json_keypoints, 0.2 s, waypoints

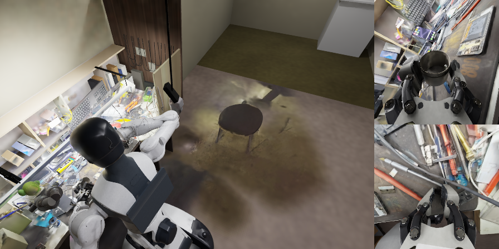R 372 -317 14, 40 -3 -92, -14 -99 -3, 14. L 341 62 79, 70 -71 -6, -51 -43 -74, 59. Camera -526 269 1293, 33 -59 -74, -87 -49 0
{"right": {"points": [324.2, -313.6, 124.3, 374.3, -299.8, 14.8, 369.6, -333.8, 13.8]}, "left": {"points": [257.5, 148.1, 86.2, 320.9, 45.3, 49.3, 361.3, 79.5, 108.1]}}

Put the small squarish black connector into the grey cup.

{"right": {"points": [322.3, -312.5, 137.4, 370.2, -303.6, 27.2, 368.0, -323.5, 26.5]}, "left": {"points": [257.5, 148.2, 86.1, 323.6, 47.6, 53.3, 358.4, 77.1, 104.1]}}
